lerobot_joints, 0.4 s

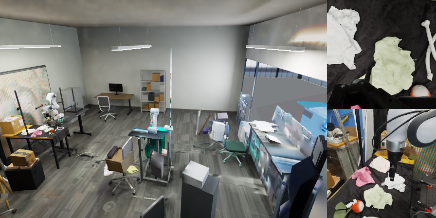R joints 10 -8 13 -142 6 131 3, 404 184 250, -8 2 -100, -26 96 4, 88. Camera 3613 3814 1968, -91 -23 -34, -24 97 0
{"j1.pos": 10.2, "j2.pos": -7.8, "j3.pos": 12.8, "j4.pos": -141.9, "j5.pos": 6.1, "j6.pos": 131.1, "j7.pos": 2.6, "grip.pos": 100}

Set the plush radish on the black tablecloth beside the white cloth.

{"j1.pos": 14.9, "j2.pos": 17.5, "j3.pos": 15.4, "j4.pos": -119.9, "j5.pos": -5.0, "j6.pos": 135.5, "j7.pos": 3.5, "grip.pos": 100}
